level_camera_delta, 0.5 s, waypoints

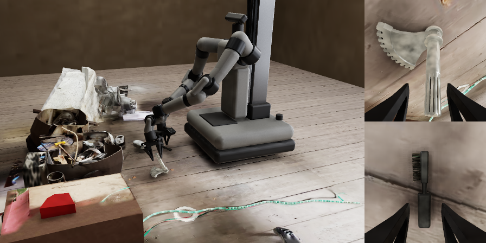R -110 850 1933, 12 99 -11, -77 2 -64, 37. L -128 779 1604, 29 88 -38, 92 -37 -14, 44. Camera 875, 0 34 94, 100 0 0

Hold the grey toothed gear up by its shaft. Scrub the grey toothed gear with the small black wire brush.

R493426499500500502501 L471430508499499498501
